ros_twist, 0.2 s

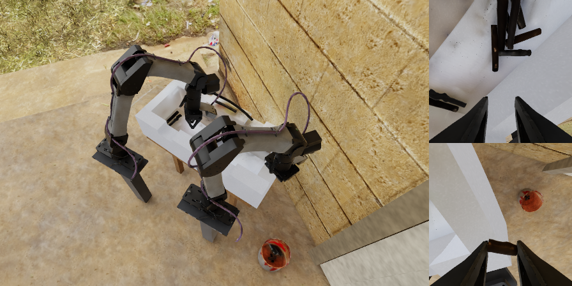R 192 -379 554, 2 -4 -100, -43 -90 3, 32. L 261 28 502, -25 -3 -97, -76 -61 22, 30. Camera -252 -374 1401, 45 26 -85, 50 -87 0

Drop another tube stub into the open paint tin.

right_twist: {linear: {x: -0.061, y: -0.117, z: -0.049}, angular: {x: 0.01, y: -0.04, z: -0.33}}
right_gripper: {position: 0.030}
left_twist: {linear: {x: -0.001, y: -0.003, z: -0.034}, angular: {x: -0.01, y: 0.00, z: -0.02}}
left_gripper: {position: 0.030}
